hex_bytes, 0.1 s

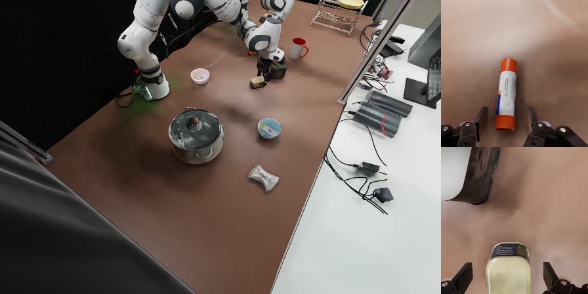R 257 822 1016, 0 100 0, 29 0 -96, 88. L 276 834 1386, -53 74 -41, -61 0 79, 55. Camera 857, 0 84 54, 100 0 0

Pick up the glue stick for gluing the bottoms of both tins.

8008008008008008000008058048057F980D7FED93
